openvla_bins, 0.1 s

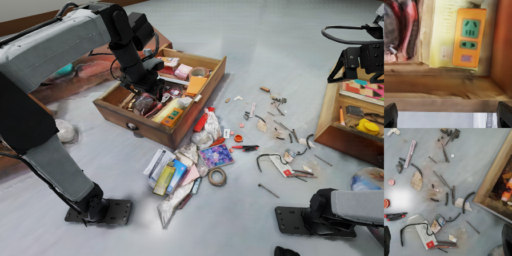R 399 -122 384, 5 17 98, 100 4 -6, 98. L -150 -114 541, 12 47 88, 90 31 -29, 86. Camera 555, -5 -61 -79

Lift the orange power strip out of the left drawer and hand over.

128 128 128 128 128 128 255 135 134 138 125 130 132 176
